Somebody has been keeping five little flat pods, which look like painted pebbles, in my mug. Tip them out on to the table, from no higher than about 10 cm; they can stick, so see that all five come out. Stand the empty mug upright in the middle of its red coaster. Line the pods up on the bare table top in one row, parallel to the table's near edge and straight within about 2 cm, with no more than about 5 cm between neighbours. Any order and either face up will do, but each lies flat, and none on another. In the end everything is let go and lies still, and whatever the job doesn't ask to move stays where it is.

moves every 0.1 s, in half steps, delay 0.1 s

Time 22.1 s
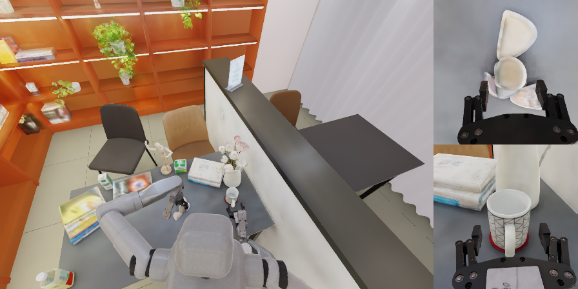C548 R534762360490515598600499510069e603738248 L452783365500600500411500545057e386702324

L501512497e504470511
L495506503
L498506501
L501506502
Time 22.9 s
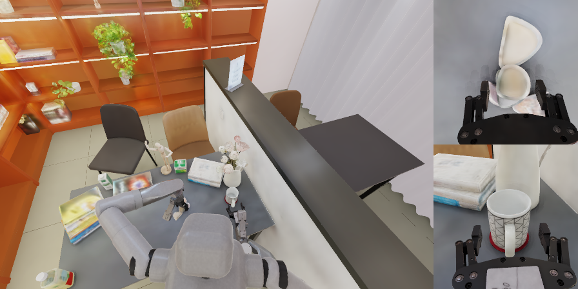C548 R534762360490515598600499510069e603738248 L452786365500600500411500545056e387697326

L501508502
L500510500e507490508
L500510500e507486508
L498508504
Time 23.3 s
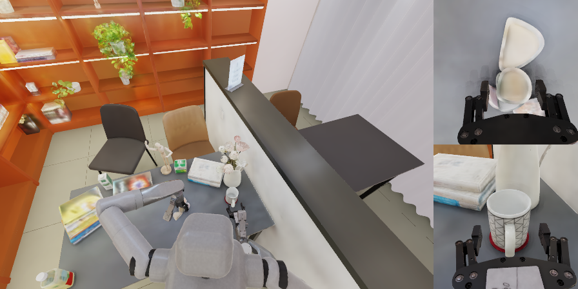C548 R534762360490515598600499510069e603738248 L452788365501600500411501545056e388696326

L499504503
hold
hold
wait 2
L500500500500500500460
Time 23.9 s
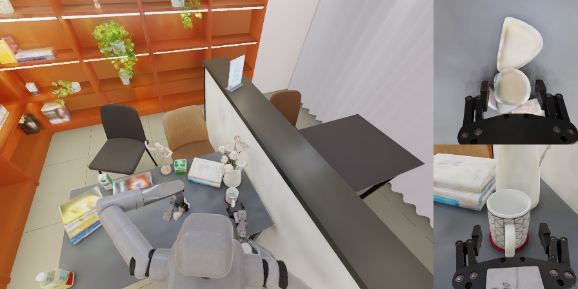C548 R534762360490515598600499510069e603738248 L452789365500600500411500545056e388695327

L500500500500500500460
L500500500500500500460
L500500500500500500460
L500500500500500500460
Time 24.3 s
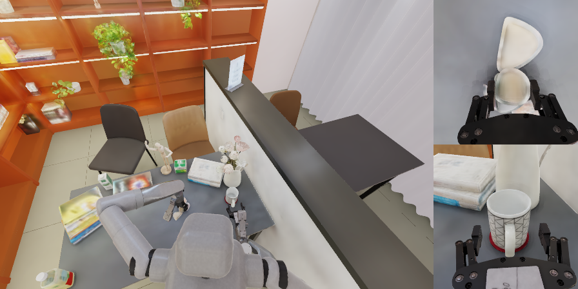C548 R534762360490515598600499510069e603738248 L452789365500600500411500545042e388695327

L500500500500500500460
L500488500
L500476500
L498474501
L498486501
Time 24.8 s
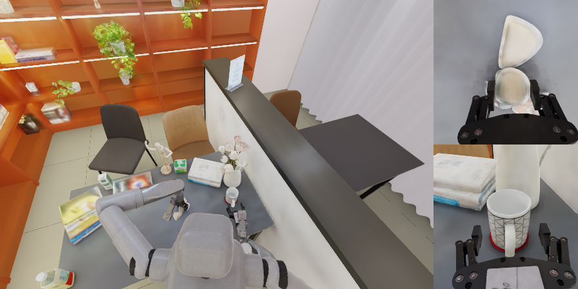C548 R534762360490515598600499510069e603738248 L452786365500600500410500545042e388694327

L498494501e502488503
Le502490503
hold
hold
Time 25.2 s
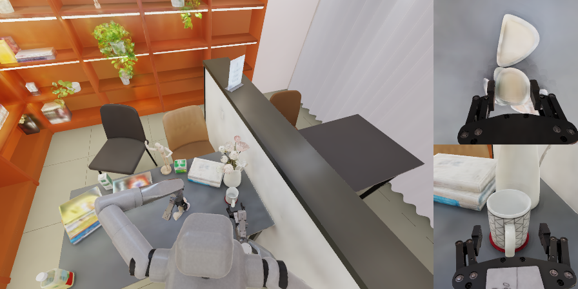C548 R534762360490515598600499510069e603738248 L451785365500600500410500545042e388692327

hold
L491500496500498500490
L477500493500494500490
L470500492500492500490
L467500492500492500490
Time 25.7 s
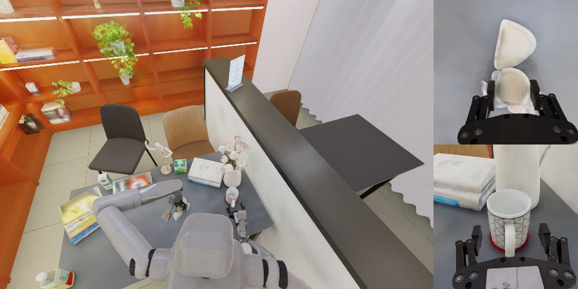C548 R534762360490515598600499510069e603738248 L449785364500600500410500543042e386692325

L467500492500492500490
L469500491500492500490e483488480
L480500493500494500490e491486489
L478498494501494502490
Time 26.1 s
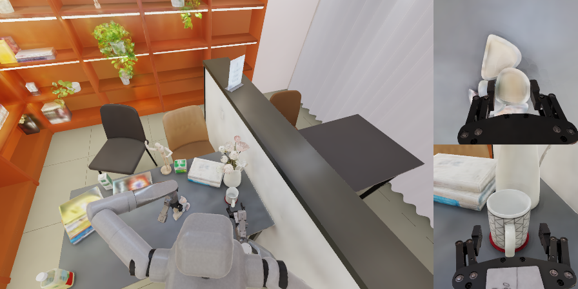C548 R534762360490515598600499510069e603738248 L444785362500600500408500538042e383691321

L474498495500492500490
L470500492500492500490
L469500491500492500490
L470500488500492500490
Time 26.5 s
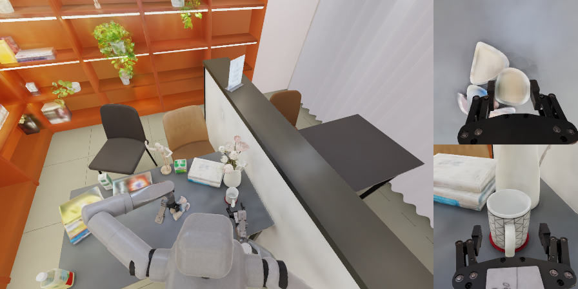C548 R534762360490515598600499510069e603738248 L439785361500600500406500534042e380690317

L469500491500492500490
L469500491500492500490
L472500491500494500490
L472500491498494501490
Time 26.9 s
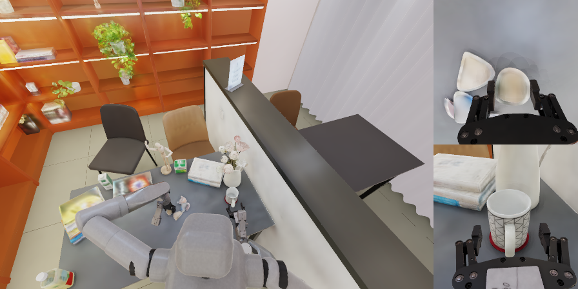C548 R534762360490515598600499510069e603738248 L434785360500600500404500529042e377690313

L471500490498492501490
L469500491500492500490
L469500491500492500490
L471500490499492498490
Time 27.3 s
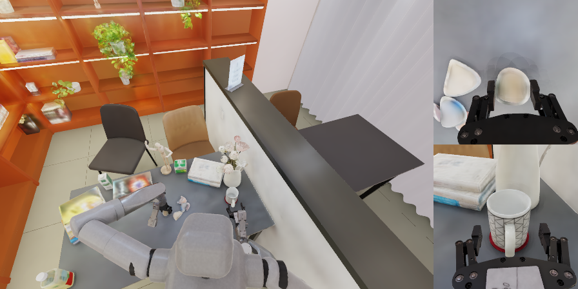C548 R534762360490515598600499510069e603738248 L427785358499600500403499524042e375690307

L471500490499492498490
L471500490500492500490
L479500492
L479500492500494500490
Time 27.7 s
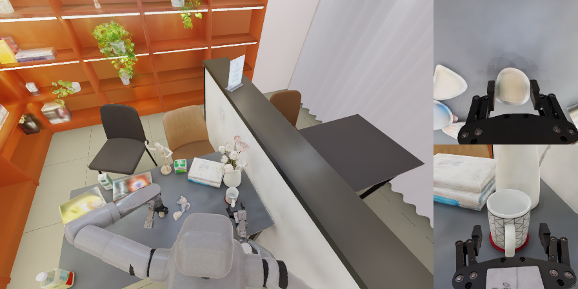C548 R534762360490515598600499510069e603738248 L422785356500600500402500519042e372690302

L474500492500492500490
L471500490500492500490
L472500491500494500490
L474500492499494498490
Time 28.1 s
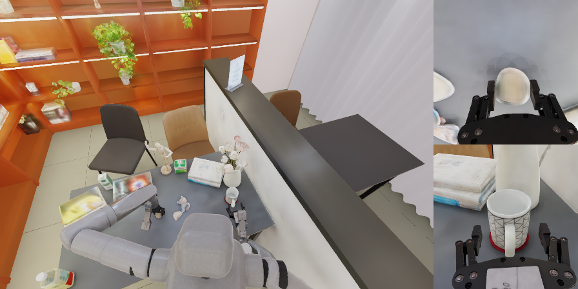C548 R534762360490515598600499510069e603738248 L417785355500600500401500515042e371691298

L477500493500494500490
L481500495
L484502496500496500490
L485506495499494498490
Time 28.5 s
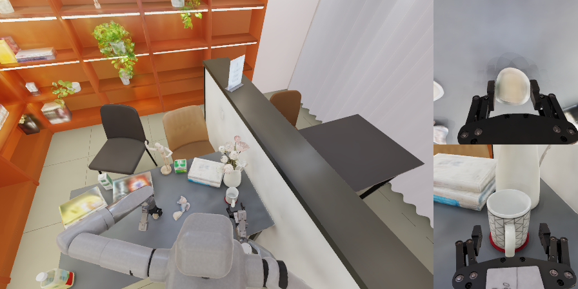C548 R534762360490515598600499510069e603738248 L413785354500600500401500512042e370691294

L483508494
L483508494498496501490
L484506493498496501490
L487506494
